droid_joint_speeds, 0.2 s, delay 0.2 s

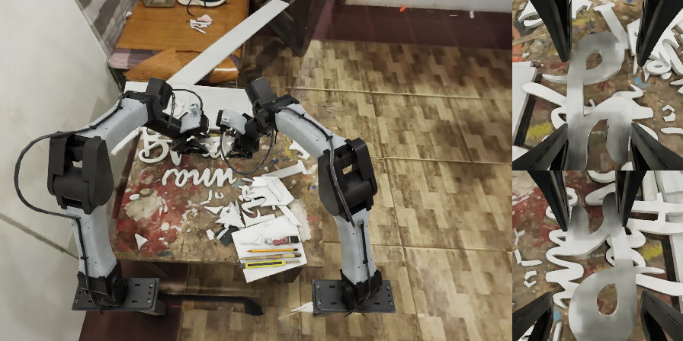R joints 29 125 105 -46 -33 -48, 400 19 117, 4 64 -77, 100 -8 -2, 72. L joints -12 120 95 -52 47 72, 405 100 114, -1 -74 -67, -100 -1 2, 51. Camera -107 -44 883, 48 -1 -88, 1 -100 1

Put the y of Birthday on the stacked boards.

[-0.19, -0.20, -0.15, -0.15, -0.06, -0.20, 0.26, 0.39, 0.04, 0.13, -0.29, 0.03, 0.31, 0.56]
